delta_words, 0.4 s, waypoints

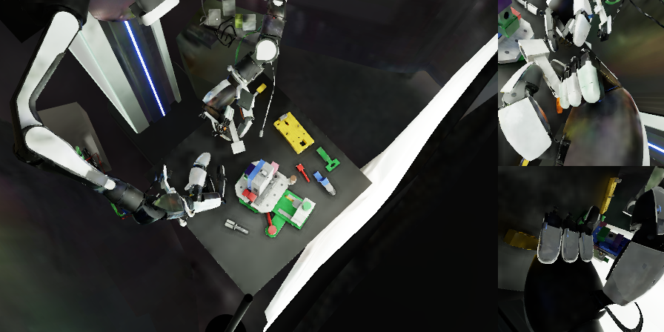R -97 1159 332, 62 -15 77, -49 -84 23, 51, tips 35 112 71, 39 36 78, 22 74 5, 36 74 -9, 47 74 -25. L -35 1125 403, 24 78 -57, -96 11 -26, 14, tips 44 -91 73, 42 -48 75, 28 -73 16, 41 -70 3, 56 -67 -11. Camera 1244, 0 96 27, 100 0 0

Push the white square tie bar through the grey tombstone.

R right 6 down 4 away 16 tipaway 1 ccw 2 close 4i500500500 L left 18 down 16 away 7 tipnear 8 cw 17 tipright 19 close 14
